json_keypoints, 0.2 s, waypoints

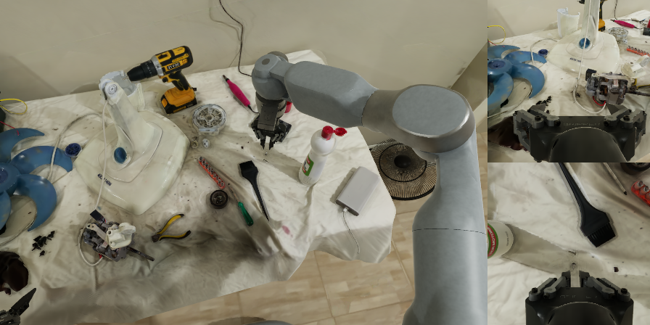R 603 -141 30, 0 0 -100, 41 91 0, 14. L 299 475 165, 75 -28 -60, -36 -93 -1, 102. Camera 95 33 846, 50 -10 -86, -19 -98 0
{"right": {"points": [603.2, -140.2, 150.3, 596.4, -156.1, 30.3, 610.2, -125.0, 30.2]}, "left": {"points": [208.5, 509.0, 236.5, 276.7, 418.0, 164.5, 320.5, 531.7, 165.4]}}

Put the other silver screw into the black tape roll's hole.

{"right": {"points": [603.2, -140.1, 149.6, 595.9, -155.3, 29.6, 609.8, -124.2, 29.6]}}
